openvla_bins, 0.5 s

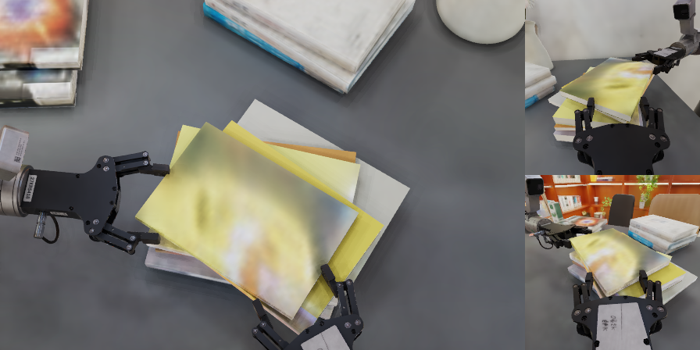R 35 124 689, -45 -80 40, 89 -43 15, 70. L -120 30 725, 100 9 -1, -9 93 -36, 70. Camera 801, 0 -36 -93

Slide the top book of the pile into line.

123 138 124 129 132 139 255 128 132 127 128 133 139 253
